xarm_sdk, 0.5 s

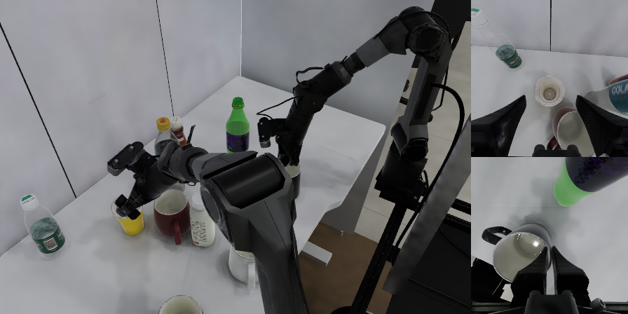R 264 -162 78, 19 3 -98, 59 -80 8, 7. L 457 176 129, 63 6 -77, 10 -100 0, 90. Camera -41 519 754, 41 -62 -67, -83 -56 0
right.set_servo_cartesian([264.4, -162.2, 78.1, 175.1, -9.7, 37.3])
right.set_gripper_position(56)
left.set_servo_cartesian([456.6, 176.0, 129.4, 179.9, -39.6, 5.7])
left.set_gripper_position(763)

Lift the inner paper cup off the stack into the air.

right.set_servo_cartesian([263.0, -162.1, 95.3, 174.7, -9.8, 37.4])
right.set_gripper_position(357)
left.set_servo_cartesian([463.7, 179.1, 117.5, 180.2, -39.9, 6.1])
left.set_gripper_position(721)
